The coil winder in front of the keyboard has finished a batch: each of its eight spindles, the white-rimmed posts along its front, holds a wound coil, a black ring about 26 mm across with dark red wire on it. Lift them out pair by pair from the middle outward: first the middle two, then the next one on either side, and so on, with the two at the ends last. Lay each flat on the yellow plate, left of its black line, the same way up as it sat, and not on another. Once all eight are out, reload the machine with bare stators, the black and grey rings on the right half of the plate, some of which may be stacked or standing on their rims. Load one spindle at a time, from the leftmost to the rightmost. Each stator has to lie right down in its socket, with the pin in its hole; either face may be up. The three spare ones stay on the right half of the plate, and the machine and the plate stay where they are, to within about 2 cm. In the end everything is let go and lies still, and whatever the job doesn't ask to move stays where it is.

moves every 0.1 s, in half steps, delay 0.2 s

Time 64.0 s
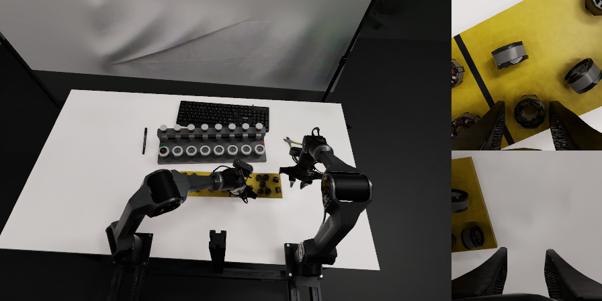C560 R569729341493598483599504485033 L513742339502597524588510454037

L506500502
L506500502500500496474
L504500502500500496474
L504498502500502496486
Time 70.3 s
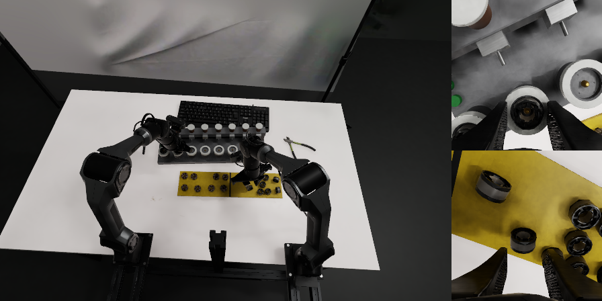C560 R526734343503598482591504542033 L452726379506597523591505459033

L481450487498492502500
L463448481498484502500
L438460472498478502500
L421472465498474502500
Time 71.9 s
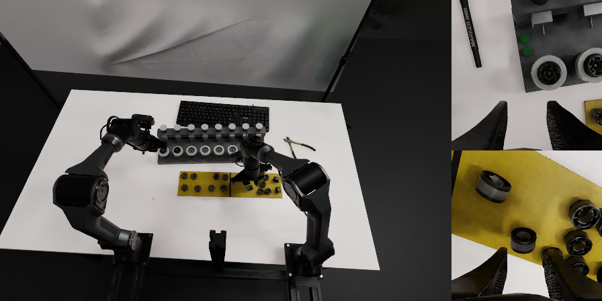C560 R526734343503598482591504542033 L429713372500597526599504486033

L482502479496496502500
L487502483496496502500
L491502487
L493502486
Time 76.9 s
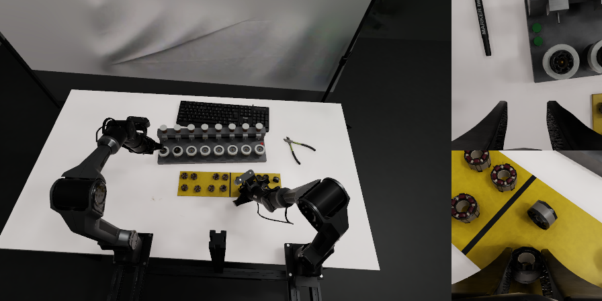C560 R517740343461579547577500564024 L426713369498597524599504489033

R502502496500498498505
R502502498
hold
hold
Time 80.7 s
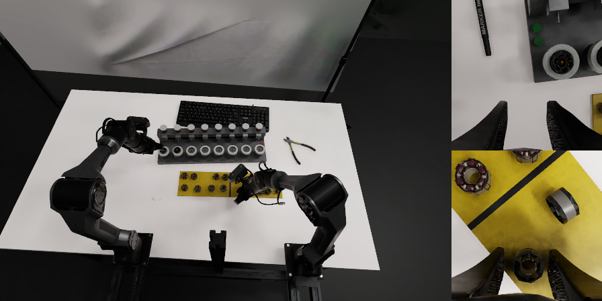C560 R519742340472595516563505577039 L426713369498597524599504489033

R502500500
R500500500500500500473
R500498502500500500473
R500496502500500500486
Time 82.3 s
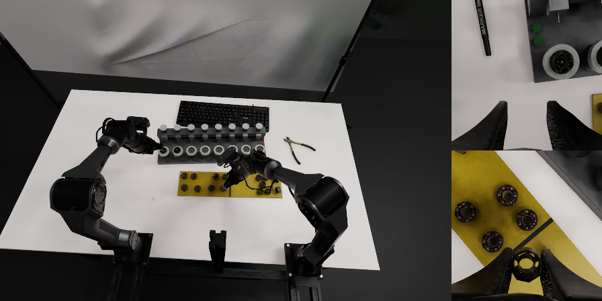C560 R506726351470593520565504576025 L426713369498597524599504489033

R452478531
R452478533
R446478536500500498490
R437474545
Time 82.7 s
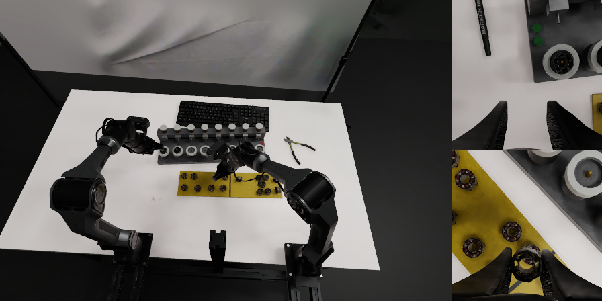C560 R496723358470593521565504576025 L426713369498597524599504489033

R454478531502500498490
R452484531
R446490536502502498490
R435490545
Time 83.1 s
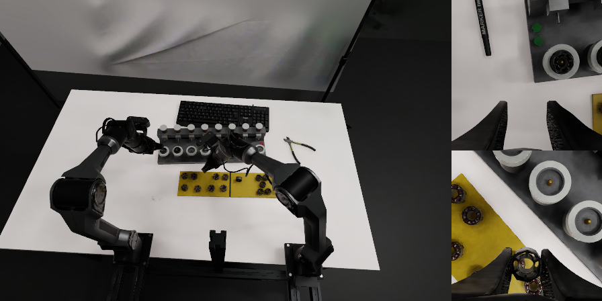C560 R487721365470593522566503575025 L426713369498597524599504489033

R452490531
R454494531502502498490
R452496533
R450498536504502498490
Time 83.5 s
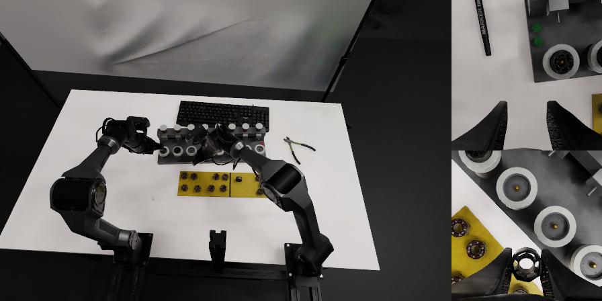C560 R478720372470592523566503575025 L426713369498597524599504489033

R458498529
R469496520
R477500516
R483502511
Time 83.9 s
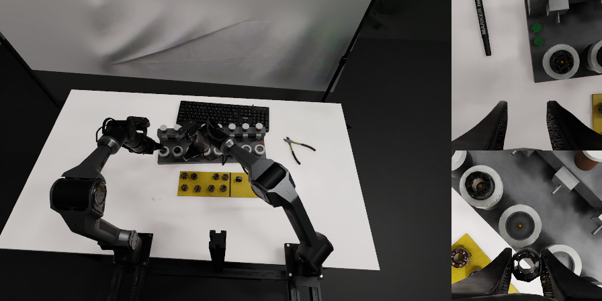C560 R470722378469592524567503575025 L426713369498597524599504489033

R485502509
R486500507
R488500507
R488498507
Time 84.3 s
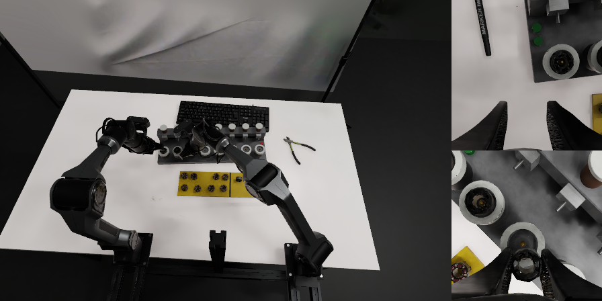C560 R467724380470592524567503575025 L426713369498597524599504489033

R488498507502502500490
R490498505
R494496502
R496492500
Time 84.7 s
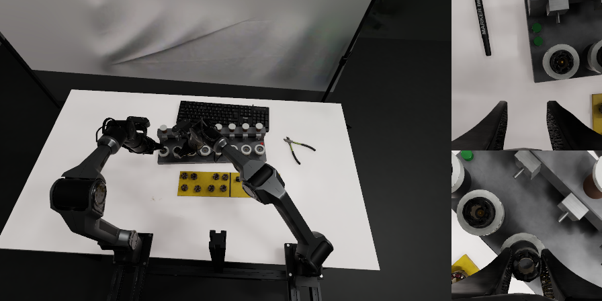C560 R465725381470592524567503574025 L426713369498597524599504489033

R498490498
R498490496
R500490496
R500490498
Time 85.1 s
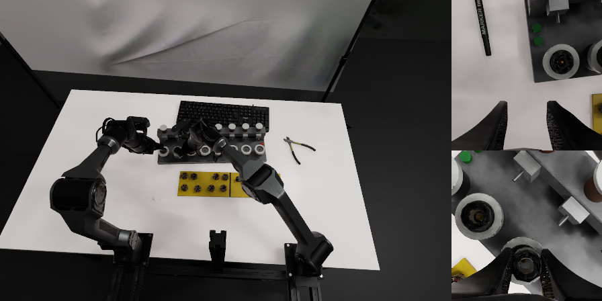C560 R465725382469592524567503574025 L426713369498597524599504489033

R500492498
R500492500
R500496500
R500496500
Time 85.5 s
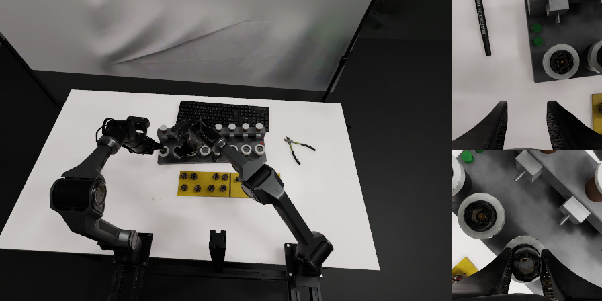C560 R464725381470592525567502574025 L426713369498597524599504489033

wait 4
R498500498
R496500498
R496506498
R498508500
R500516500500500498490
R500522502
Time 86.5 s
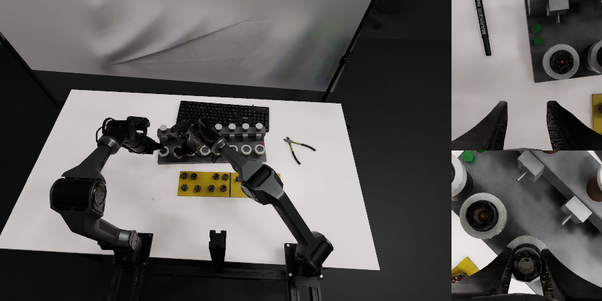C560 R464725381470592525567502574025 L426713369498597524599504489033

R500520502
R500518502
R500518502498500498514
R498514502498500500509
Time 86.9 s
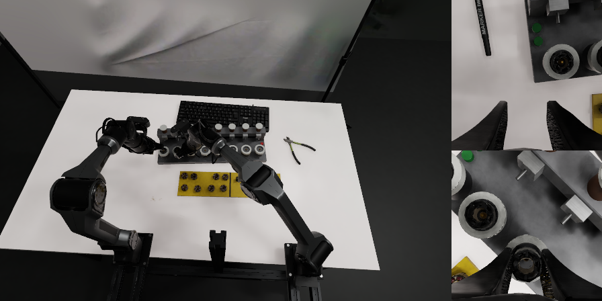C560 R464725381471592525567501574025 L426713369498597524599504489033

R498510502
R500506500
R502486500
R504466498
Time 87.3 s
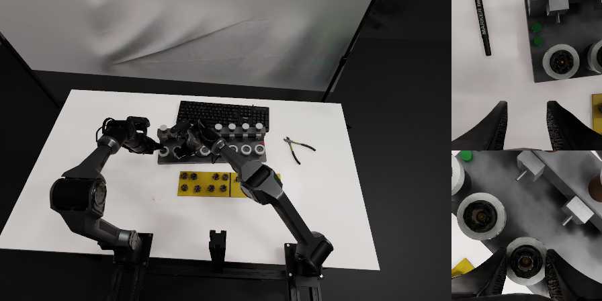C560 R464726381471592525567501574034 L426713369498597524599504489033

R525466486500494498500
R548474475500490498500
R566488467500488498500
R574494471502486502500
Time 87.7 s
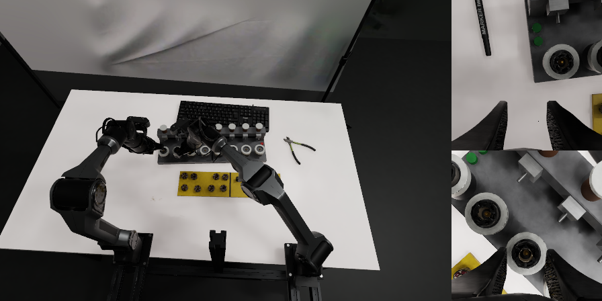C560 R467721378472593523566501575034 L426713369498597524599504489033

R572496473502486504500
R570500471502486504500
R570504469502486504500
R568506469502486504500
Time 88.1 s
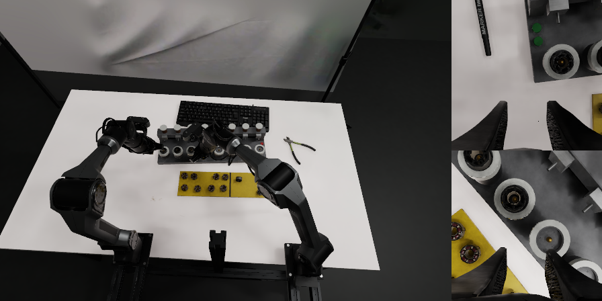C560 R481720372471593521560500580034 L426713369498597524599504489033

R570510469502486504500
R570514469502486504500
R568514469502488502500
R570516469502488502500
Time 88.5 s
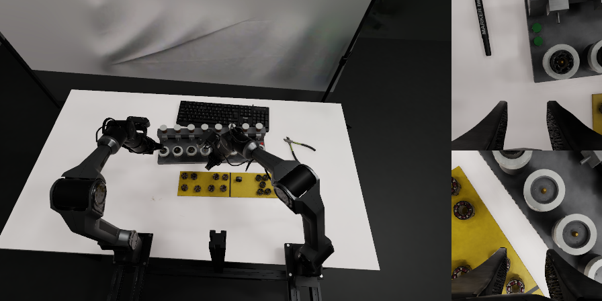C560 R493721366469593519553500585034 L426713369498597524599504489033

R570516467502486502500
R570518469502486504500
R570518469502486504500
R572518469502488502500
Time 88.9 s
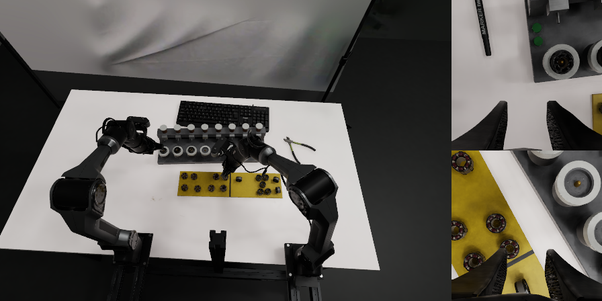C560 R506724359468593516545500589034 L426713369498597524599504489033

R570518469502488502500
R572518467502488502500
R572518467502488502500
R572518467502488502500
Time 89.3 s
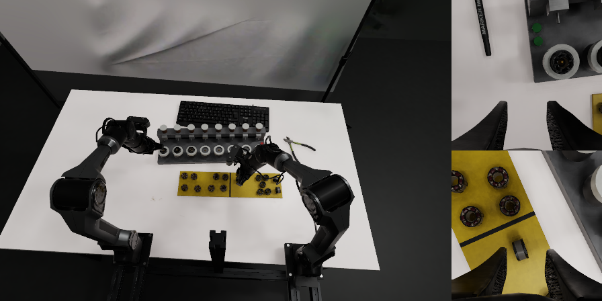C560 R518726353467593513538501592034 L426713369498597524599504489033

R572520467502488502500
R568520469502488500500
R562518472502488500500
R547514479502492502500
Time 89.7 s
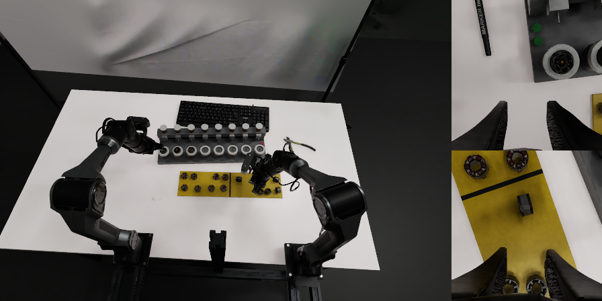C560 R530729347465593511531500595034 L426713369498597524599504489033

R539514481502494502500
R531514484
R527514488500498502500
R523512490
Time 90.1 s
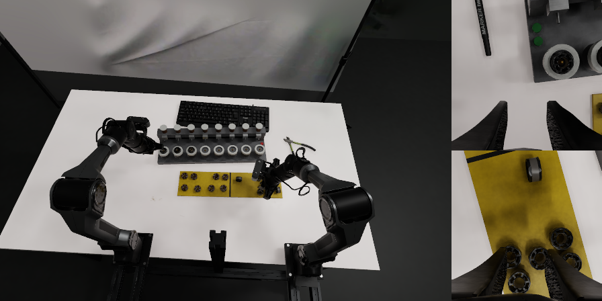C560 R538731343465593510526500597034 L426713369498597524599504489033

R519510491
R517510491500500500500
R517508491
R518508493
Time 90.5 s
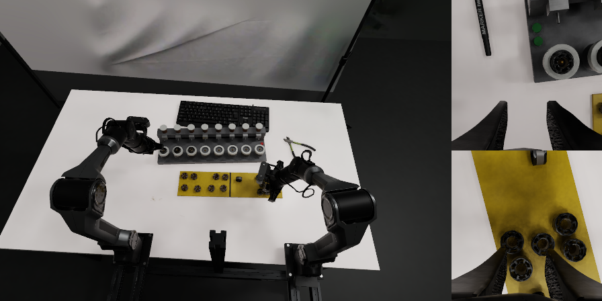C560 R541732341464593509525500597034 L426713369498597524599504489033

R516508493500500502500
R510506495
R506506496
R502504498
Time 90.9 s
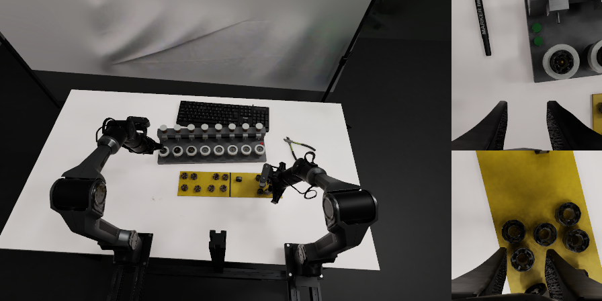C560 R543733340464593509523499597034 L426713369498597524599504489033

R502504498
R502504498
R502504498
hold
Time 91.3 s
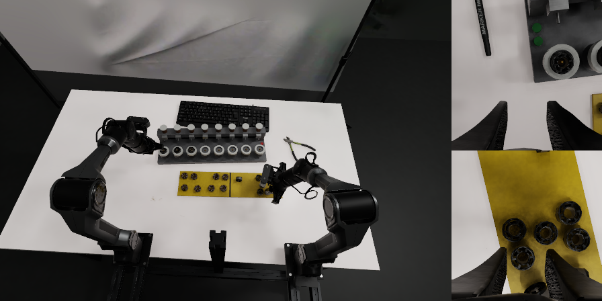C560 R543733340464593509523499597034 L426713369498597524599504489033

hold
hold
hold
R504516504498500498504
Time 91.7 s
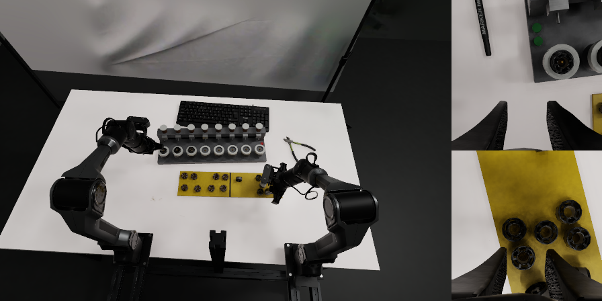C560 R544733340464593510524499597034 L426713369498597524599504489033

R508530505498500496500
R508536501494500496500
R508534493490500497500
R507538485486500499500
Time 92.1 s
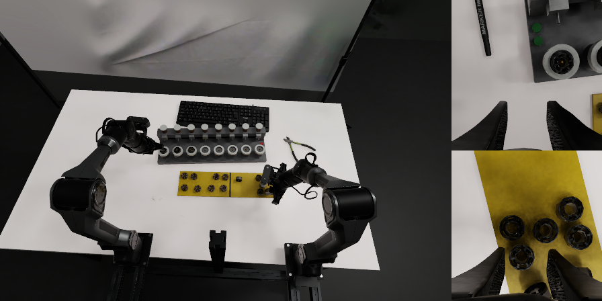C560 R545737341465593509524500597037 L426713369498597524599504489033

R507540481484500499500
R501528490490498499500
R494514500498498500500
R493504509
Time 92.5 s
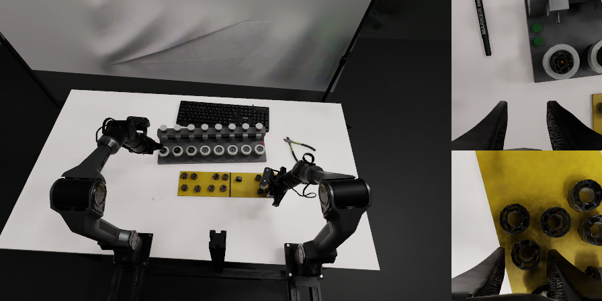C560 R546742338466594502525507597037 L426713369498597524599504489033

R493502511504498500500
R494500506
R496500504
R496500502502498500475
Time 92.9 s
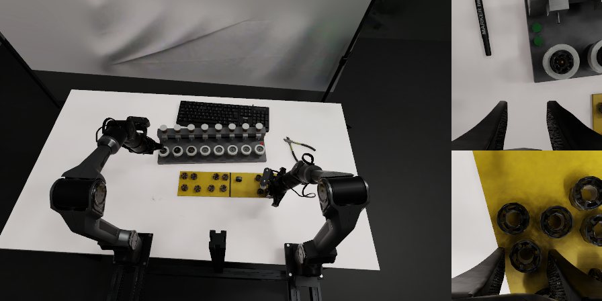C560 R546743339466594504525505597037 L426713369498597524599504489033

R496498502502498500475
R496496502500498500487
R496494500500500500489
R496472500500500502489
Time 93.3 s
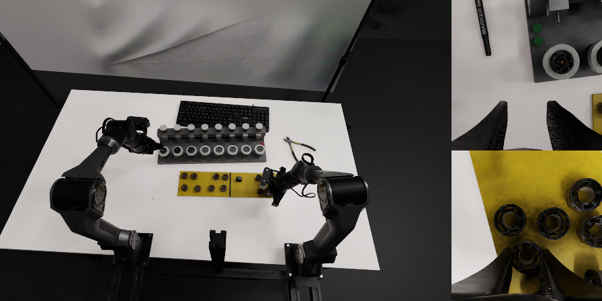C560 R545743340466594504525505597025 L426713369498597524599504489033

R498450500500500500489
R477438514500506500490
R456438525500512500490
R438450534498518500490
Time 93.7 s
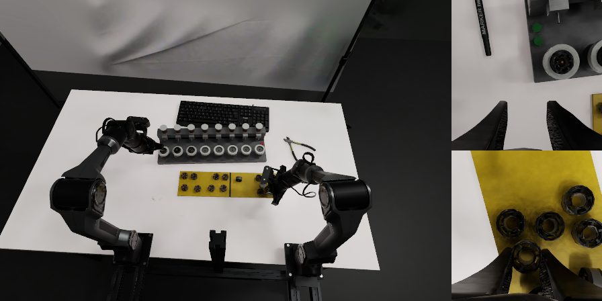C560 R544737341466594506526504596025 L426713369498597524599504489033

R433460539498518500490
R431466539498518500490
R456480525498512498490
R456482523496514498490
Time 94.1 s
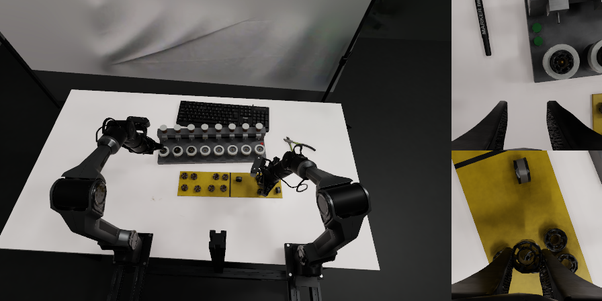C560 R533730348466594510535503594025 L426713369498597524599504489033

R448480530498514498490
R437476539498518498490
R456482527498512498490
R458482527498512498490
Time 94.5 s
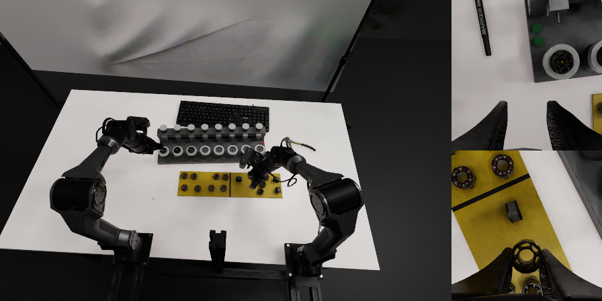C560 R524727353467594512543503590025 L426713369498597524599504489033

R450480532498514496490
R439474540498518498490
R456482529500512498490
R458482529500512498490
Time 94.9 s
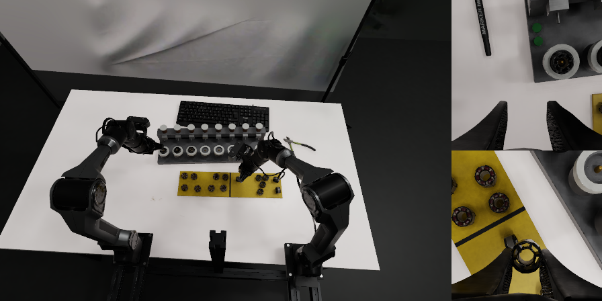C560 R514724358469594514550504587025 L426713369498597524599504489033

R450482534500514496490
R439478542500518496490
R456484529500514498490
R456490529500514498490
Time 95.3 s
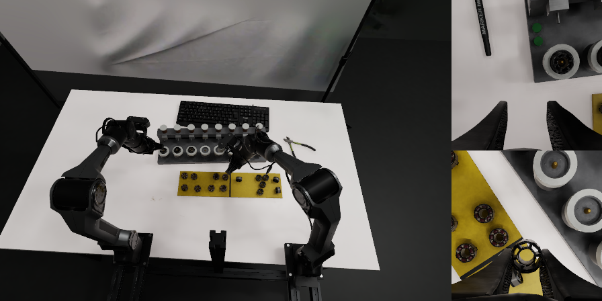C560 R505721364470594516556504583025 L426713369498597524599504489033

R448494534500514496490
R437494545500518496490
R456494531500512498490
R458498529500512498490
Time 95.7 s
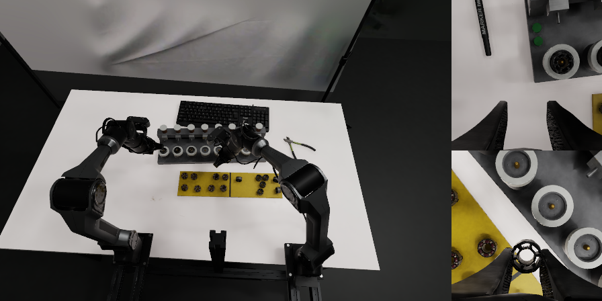C560 R496720370472594518563504578025 L426713369498597524599504489033

R458500531500512496490
R456500533502514496490
R462498529502512496490
R471498520502510498490
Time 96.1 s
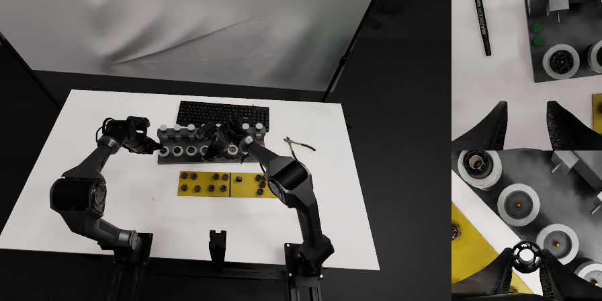C560 R488721375473594520568504574025 L426713369498597524599504489033

R481500517502508498490
R485502515502506498490
R489504515
R489504513
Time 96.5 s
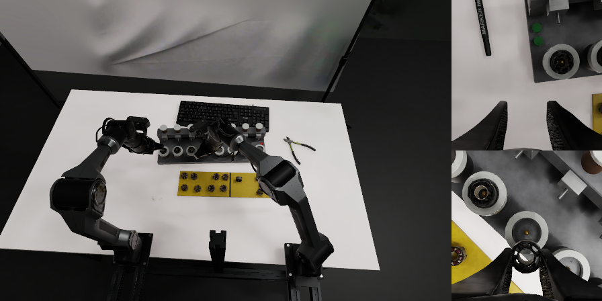C560 R482722378474594521570503571025 L426713369498597524599504489033

R491502513502504498490
R491500513
R489500511502504498490
R495498508
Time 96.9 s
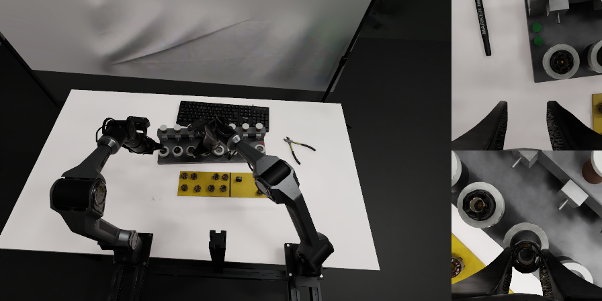C560 R480724380475594521572503570025 L426713369498597524599504489033

R498496506
R502494504
R502494504
R502492504
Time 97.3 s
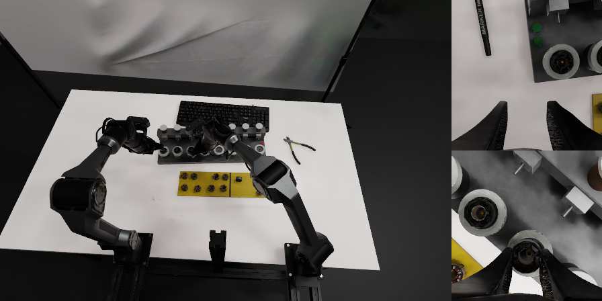C560 R479725380475595521572504569025 L426713369498597524599504489033

R502492504
R502494504
R502496502
hold
